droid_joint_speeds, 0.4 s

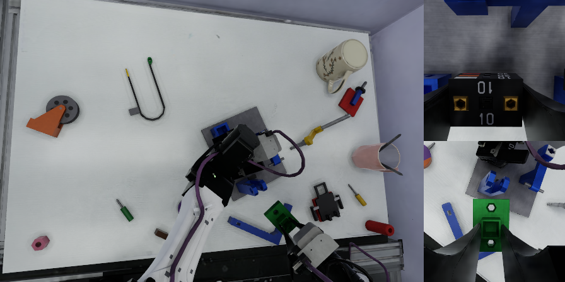R joints 66 64 63 -48 25 7, 177 -83 210, 64 37 -68, 67 -70 25, 22. L joints -38 112 72 -8 20 20, 347 -27 44, 29 -66 -69, -91 -40 0, 68. Camera 297 199 700, 12 -23 -97, -2 -97 23

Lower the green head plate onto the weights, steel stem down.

[0.00, 0.00, 0.00, 0.00, 0.00, 0.00, 1.00, 0.00, -0.01, -0.01, 0.03, 0.01, 0.01, 0.60]
